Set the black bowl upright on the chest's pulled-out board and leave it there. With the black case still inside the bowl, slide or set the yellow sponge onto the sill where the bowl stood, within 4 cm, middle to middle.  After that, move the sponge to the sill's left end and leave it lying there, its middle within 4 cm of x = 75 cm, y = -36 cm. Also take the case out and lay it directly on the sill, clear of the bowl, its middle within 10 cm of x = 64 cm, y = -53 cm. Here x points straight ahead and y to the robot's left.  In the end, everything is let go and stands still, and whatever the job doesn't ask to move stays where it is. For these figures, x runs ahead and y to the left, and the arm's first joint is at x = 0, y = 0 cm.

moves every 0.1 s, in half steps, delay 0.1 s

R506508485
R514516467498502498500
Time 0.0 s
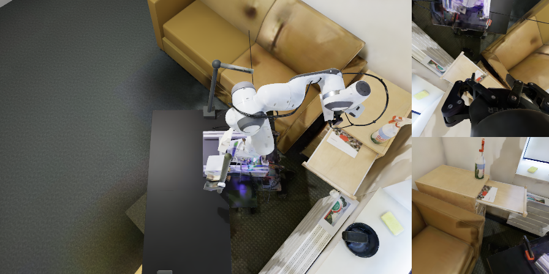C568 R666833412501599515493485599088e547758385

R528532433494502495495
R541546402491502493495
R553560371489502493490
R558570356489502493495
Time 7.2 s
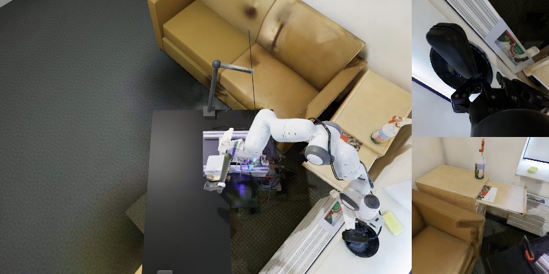C568 R720914278525594478507521598040e634789357

R498500500500498500460
R498500500500500500463
R498500500500500500472
R498500500500500500481
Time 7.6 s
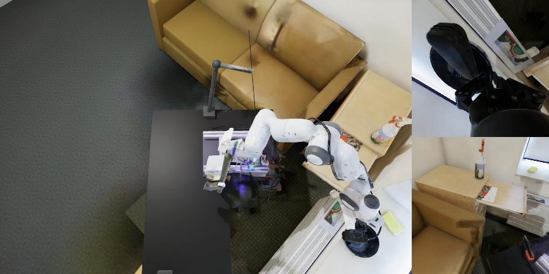C568 R720914278525594478507521598009e634789356

R498500500500500500490
R498500500500500500493
R498500500500500500493
R498500500500500500493
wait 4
R498468504
R499438508
R501402528
R501368548
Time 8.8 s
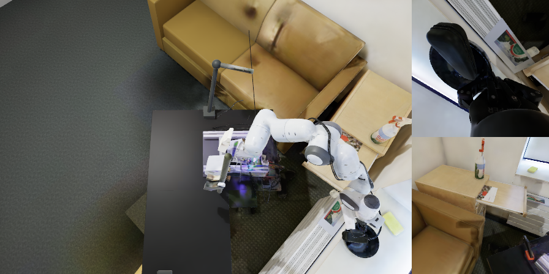C568 R720914278525594478507521598006e633788357

R501372597
R497392636
R491430670
R486458684502504504493
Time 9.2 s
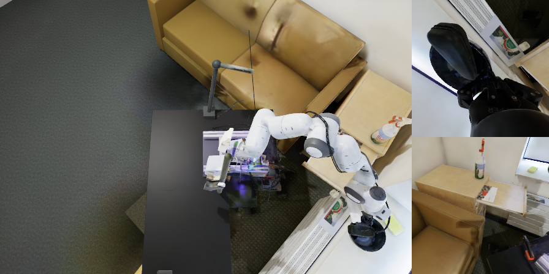C568 R724902290527594479505520598006e630781364

R484474681500504504493
R485476671496506502493
R488476662494506499493
R490478658494506497493
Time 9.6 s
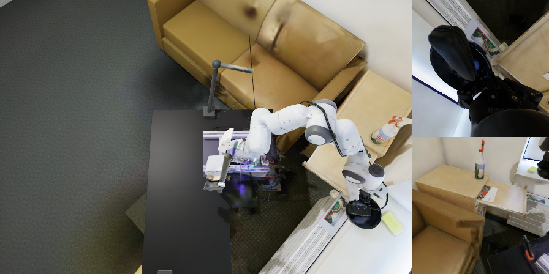C568 R725903318523595481504519598006e629775377

R493482656496506496493
R495488652496508496493
R498496649496508496493
R500502645496510496493
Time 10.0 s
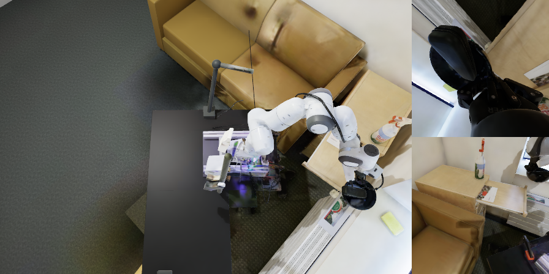C568 R725906347523595480506519598006e628773391

R503510639496510496493
R505520633494510495493
R510528628494510495493
R514534624492512495493
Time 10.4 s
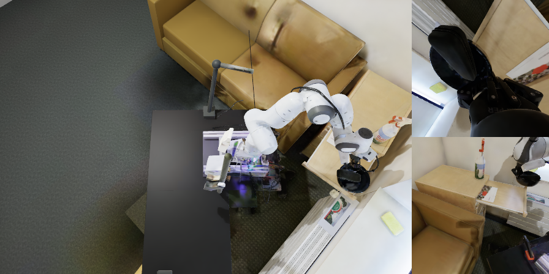C568 R725911368522596481508518598006e628774401

R517538621492512495493
R523538619492512495493
R528540594492510495493
R531544568492508495493
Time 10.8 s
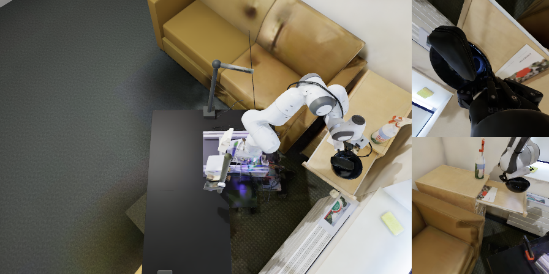C568 R724920389521596480512518598006e630779413

R531540532492508495493
R529536507495508493493
R527528495497506494493
R525522495499506494493
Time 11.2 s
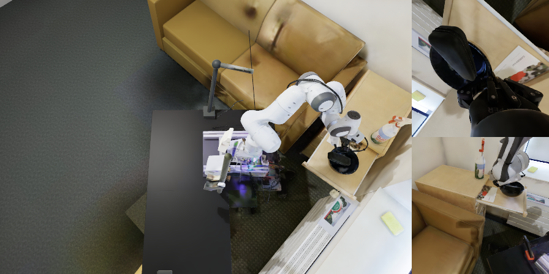C568 R725929396521595477513521597006e633786420

R523518496498506496493
R522516498500506496493
R522516500500504496493
R522518500501504494493
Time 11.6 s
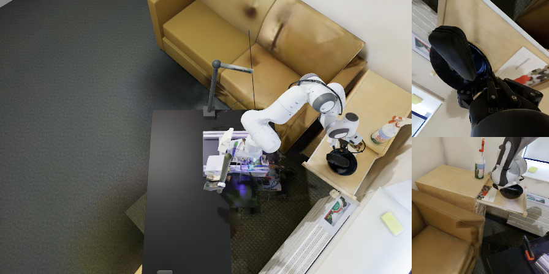C568 R726935396521595477514521597006e636790420

R520508498498504496493
R514508498
R512508499
R512506499
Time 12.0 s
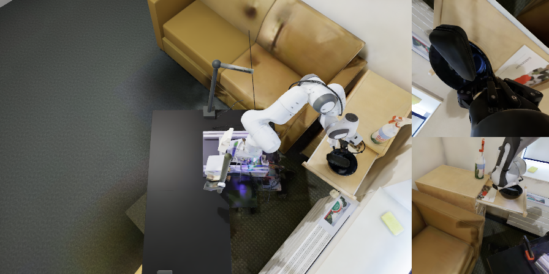C568 R727935396522595477514521597006e637791420

R510506499
R510508499
R510508499
R510506499
R510506499
R510506499
R510506499
R510506499
R510506499
R508506499
R504506496
R500506496
